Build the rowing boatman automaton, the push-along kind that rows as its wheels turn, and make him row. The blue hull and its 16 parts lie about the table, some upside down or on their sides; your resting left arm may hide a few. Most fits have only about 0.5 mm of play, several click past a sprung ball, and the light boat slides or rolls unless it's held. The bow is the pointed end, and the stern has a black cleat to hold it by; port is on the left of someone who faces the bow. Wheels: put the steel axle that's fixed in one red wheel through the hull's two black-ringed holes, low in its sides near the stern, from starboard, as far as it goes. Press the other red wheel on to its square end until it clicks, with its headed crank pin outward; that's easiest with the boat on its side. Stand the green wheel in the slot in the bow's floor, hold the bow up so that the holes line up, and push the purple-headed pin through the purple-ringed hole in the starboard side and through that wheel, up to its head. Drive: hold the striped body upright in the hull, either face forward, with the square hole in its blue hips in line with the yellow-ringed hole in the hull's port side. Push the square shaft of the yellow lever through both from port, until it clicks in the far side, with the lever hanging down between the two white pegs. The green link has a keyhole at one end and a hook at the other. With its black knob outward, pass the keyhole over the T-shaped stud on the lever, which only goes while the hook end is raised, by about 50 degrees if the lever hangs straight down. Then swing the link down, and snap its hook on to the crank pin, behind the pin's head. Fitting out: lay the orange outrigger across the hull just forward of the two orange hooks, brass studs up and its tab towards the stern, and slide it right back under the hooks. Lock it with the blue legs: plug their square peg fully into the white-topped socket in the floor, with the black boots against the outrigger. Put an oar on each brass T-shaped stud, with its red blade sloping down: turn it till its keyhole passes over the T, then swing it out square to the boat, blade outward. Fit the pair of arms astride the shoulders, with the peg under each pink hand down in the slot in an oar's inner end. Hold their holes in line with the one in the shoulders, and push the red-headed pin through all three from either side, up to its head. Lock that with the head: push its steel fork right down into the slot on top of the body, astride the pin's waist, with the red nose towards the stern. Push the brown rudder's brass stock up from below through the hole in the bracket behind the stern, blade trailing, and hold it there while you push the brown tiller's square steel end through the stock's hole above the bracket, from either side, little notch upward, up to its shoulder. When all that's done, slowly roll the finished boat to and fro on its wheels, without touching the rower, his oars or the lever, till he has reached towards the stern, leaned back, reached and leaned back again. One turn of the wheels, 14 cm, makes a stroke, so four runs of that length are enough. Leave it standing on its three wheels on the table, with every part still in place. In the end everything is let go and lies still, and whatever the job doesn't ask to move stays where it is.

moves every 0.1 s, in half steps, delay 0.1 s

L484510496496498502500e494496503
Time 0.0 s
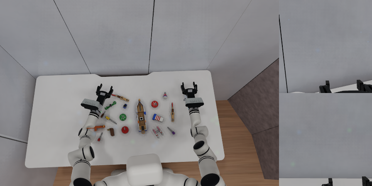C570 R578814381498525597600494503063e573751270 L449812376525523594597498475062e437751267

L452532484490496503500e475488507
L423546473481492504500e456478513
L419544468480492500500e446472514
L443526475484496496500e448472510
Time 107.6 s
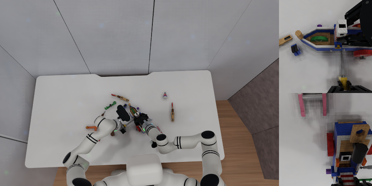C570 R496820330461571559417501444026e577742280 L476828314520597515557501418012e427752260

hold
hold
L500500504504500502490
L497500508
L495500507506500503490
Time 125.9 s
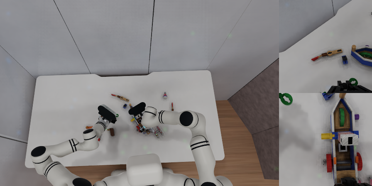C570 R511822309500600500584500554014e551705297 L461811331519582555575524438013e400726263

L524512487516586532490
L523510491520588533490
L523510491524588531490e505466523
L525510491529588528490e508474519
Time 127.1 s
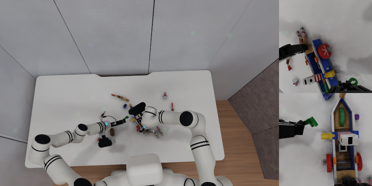C570 R511822309500600500584500554014e551705297 L478820321559574533421562502013e403717272

L529518479551576510490e511540491
L531516480554576506490
L526518481544562503490
L518522486534544502490
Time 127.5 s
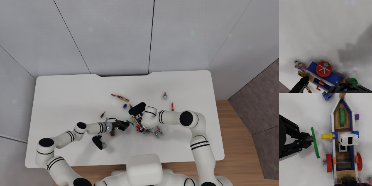C570 R511822309500600500584500554014e551705297 L484823317570568524437541566013e405725270

L513520490518524502490
L507520493504508500490e514514504
L504512497
L502508498
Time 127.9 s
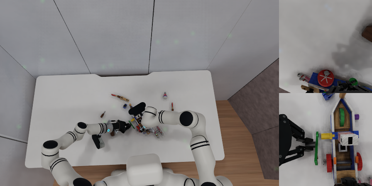C570 R511822309500600500584500554014e551705297 L485826316573566521449531580013e407731268

L504504498
L504502498
L504502498
hold
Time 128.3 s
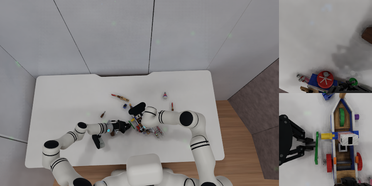C570 R511822309500600500584500554014e551705297 L485827316573566521449532580013e408731269

hold
hold
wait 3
L500500502500500504490
L503500504
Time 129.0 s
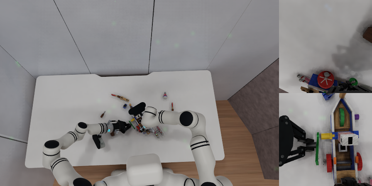C570 R511822309500600500584500554014e551705297 L486827316572566520449532580013e408731269

L505496507
L503500504
L504502502
L504502502
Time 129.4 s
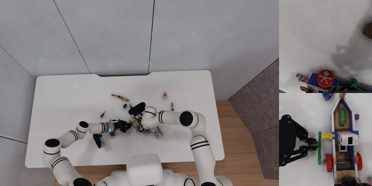C570 R511822309500600500584500554014e551705297 L487827317572567520449531580013e409731270

L504502502
L504500502
L506500503
L505500505
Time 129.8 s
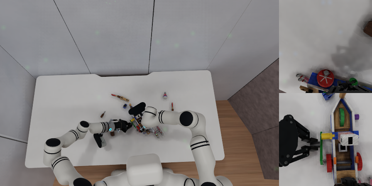C570 R511822309500600500584500554014e551705297 L487827317572567520449531580013e409731271

L506502503
L504502502
L504502502
hold
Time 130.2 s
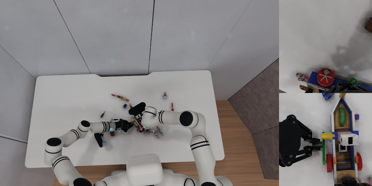C570 R511822309500600500584500554014e551705297 L489827318572567520449531580013e410731271

hold
hold
hold
L500502496509498507490
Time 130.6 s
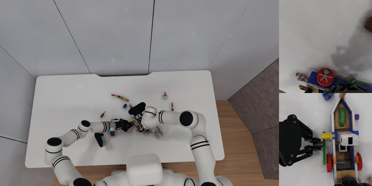C570 R511822309500600500584500554014e551705297 L489827318572567520449531580013e410731271

L500506496521498513490
L501506494522500515490
L501506492522500515490
L501506492522500515490
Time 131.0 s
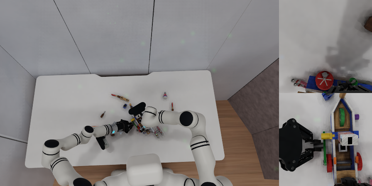C570 R511822309500600500584500554014e551705297 L489828318565569530446515583013e408731269

L503506492522500515490
L503506492522500515490
L505506493523500513490
L505508493523500513490
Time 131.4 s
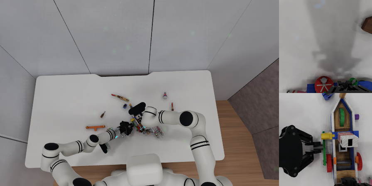C570 R511822309500600500584500554014e551705297 L489829317558570542445495584013e407734266

L505508493520500515490
L505508493520500515490
L505506495522500515490e511542457
L503506494517498510490e509538457
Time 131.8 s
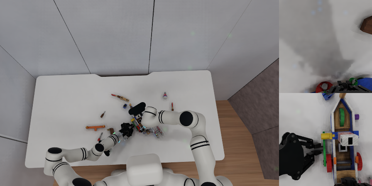C570 R511822309500600500584500554014e551705297 L490831316549568555449471581013e409740261

L503504494510496503490
L500502498509500505490
L498504500509500507490
L500504500509500507490
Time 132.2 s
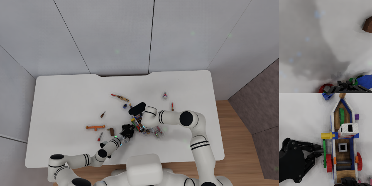C570 R511822309500600500584500554014e551705297 L490831316546566560449465578013e411745255

L500504500509500505490
L500504500511500505490
L500504498511498507490
L500504498509498507490
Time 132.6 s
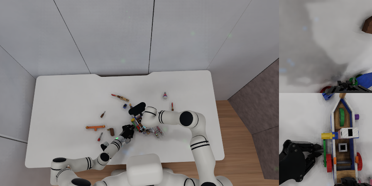C570 R511822309500600500584500554014e551705297 L490832316543563564451457576013e413748252

L500504500509500505490
L498502500505500505490
hold
hold
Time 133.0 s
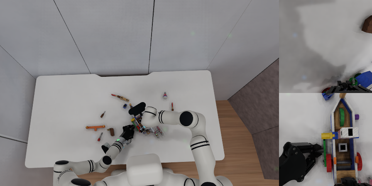C570 R511822309501600500584500554014e551705297 L490832316541561568452451573013e415750250

hold
hold
R500500500500500500514 L500502498500500500514
R500500500500500500512 L500502498500500500512
R500500500500500500509 L498500500500500500509
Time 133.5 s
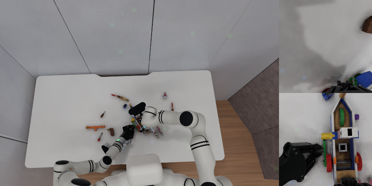C570 R511822309501600500584500554019e551705297 L490833316541561568452451573018e415750250

hold
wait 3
R500480500502512500500 L498496498
R500460500504524502500 L497494494
R499430508507548505500 L490488487
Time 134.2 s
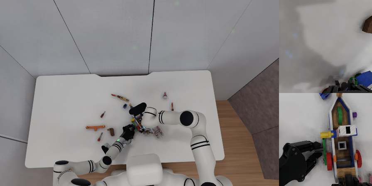C570 R511820308500600500588500548024e551702297 L490832316541561568452451573023e414750249

R501410512511568507500 L485484478
R498404514513576512500 L476482479494496497500
R498408514512582514500e531418490 L470482480489490493500
R498420514512582516500e532434488 L449486490472470481500
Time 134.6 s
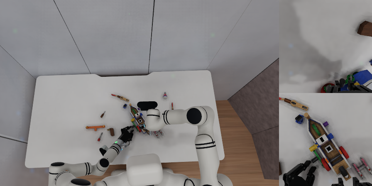C570 R510803308496600506600505496024e554686296 L487828312541562567450454573023e410747248

R503432510510582517500 L434490498455454468500
R503448506508578519500 L423488505448442464500
R499460508508572519500 L418488508446436463500
R497476506506566521500 L418488510447432468500e463442522
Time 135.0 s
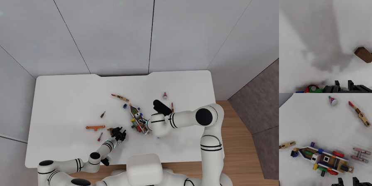C570 R511792309490598516576518437024e558675294 L473827310534574557418494557023e402739250

R495486505504562521500 L416486512449430472500e469440522
R498496504502560520500e508504503 L418488508451424472500
R498504502502558520500e511516507 L416488512452422476500
R504518498500558520500 L414488514456420483500
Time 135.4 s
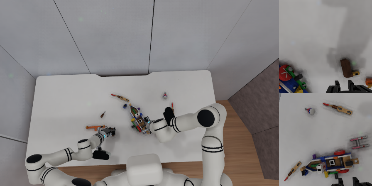C570 R510789310485596525533528410024e559673293 L457825311526587541404527502023e396726255

R502526498499558522500 L411486518459418487500
R500538496497560526500 L416488512461416489500
R503550494495562528500 L414488512463412493500e504482519
R505568491492570531500 L416488512464412498500e508490521
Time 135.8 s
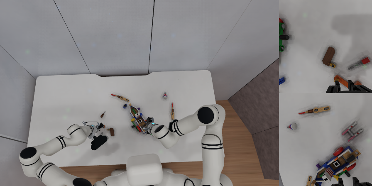C570 R510795311480593532482529406024e562683296 L440823312514596525427527437023e395717261

R503582488492574535500 L418490508466410500500
R504596484490572535500 L426490509471414503500
R502602486490570537500 L431490508475418505500
R502584486490552529500 L453494506481442506500
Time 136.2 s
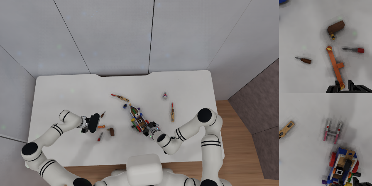C570 R510811311476588541429512430024e568707298 L422821314503600507482507402023e397715266

R502566484492532517500 L471496507489464505500
R501532494497514508500 L494498503496484502500
R500512496
L504500498
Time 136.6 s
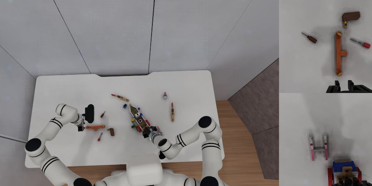C570 R511821309474587542416501446024e573723293 L416821314499600501505501400023e400715269

L504500498
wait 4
L506506501
L510512501
L520526500
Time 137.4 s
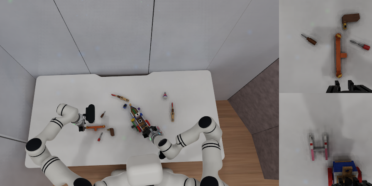C570 R511821309474587542416501446024e573723293 L418821314500600500505500400023e400716270

L524538501
L524540501
L516536502
L506532501
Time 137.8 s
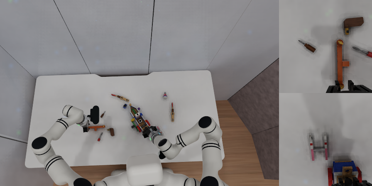C570 R511821309474587542416501446024e573723293 L422828314500600500505500400023e403721271

L500530500
L498528500
L496526498
L496520498
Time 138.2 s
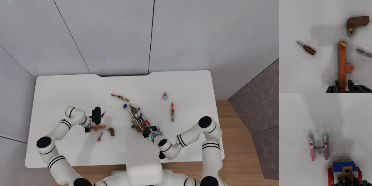C570 R511821309474587542416501446024e573723293 L423834315500600500506500400023e406724272

L496514500
L496508500
L496504500
L496500500
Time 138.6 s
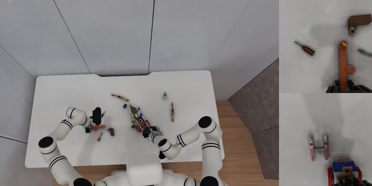C570 R511821309474587542416501446024e573723293 L423836315500600500506500400023e407726272

L496500500
L496500500
L496502500
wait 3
R500500500500500500476 L498500500498500500478
R500500500500500500476 L498500500498500500478
R500500500500500500487 L504500500500500500489
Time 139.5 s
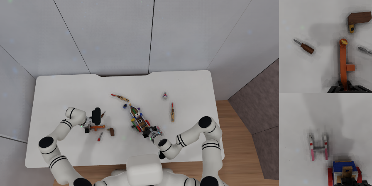C570 R511821309474587542416501446014e573723293 L422836314499600500505500400011e407726272

R500500500500500500487 L506498501500500498490
R500500500500500500487 L500498502500500500490
L498500500500500500490
hold
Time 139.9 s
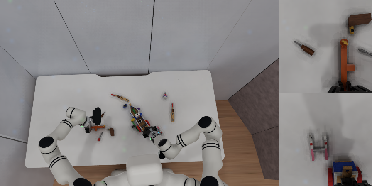C570 R511821309474587542416501446014e573723293 L423836314500600500505500400011e407726272

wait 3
L500494500
L498488500
L502472502
L506458503500498500490
L536432504502492500490
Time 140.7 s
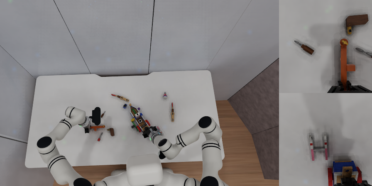C570 R511821309474587542416501446014e573723293 L423831314499600499506499400011e406722273

L562414505502488500490
L589406511502488500490
L602408510502482500490
L612422509504484500490
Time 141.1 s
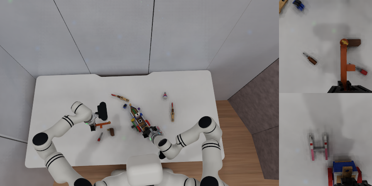C570 R511821309474587542416501446014e573723293 L436816314499600499519500402011e406715276

L610438507504484500490
L614460506502486500490e565478550
L616476506502484500490e575484549
L614498504502484500490
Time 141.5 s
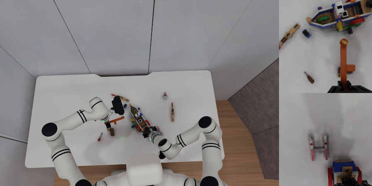C570 R511821309474587542416501446014e573723293 L458805316498600501534502406011e417711285

L614514504502484498490
L613536501502482500490
L613550501502482500490
L599558498500486500490
